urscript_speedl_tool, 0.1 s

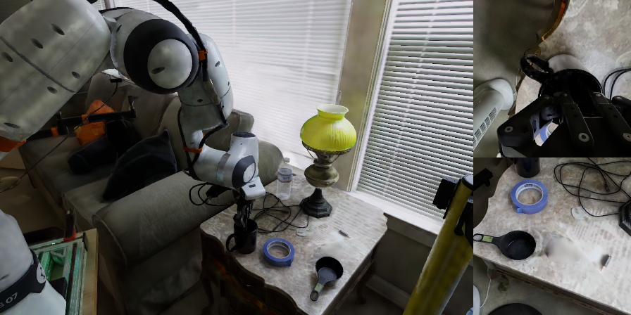R 29 630 725, 2 100 0, 39 -1 92, 21. Camera 717, 0 45 89, 100 0 0

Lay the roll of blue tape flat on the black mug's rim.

speedl(in_tool([-0.069, 0.035, -0.085, -0.02, 0.00, -0.04]), a=5)
rq_move(192)
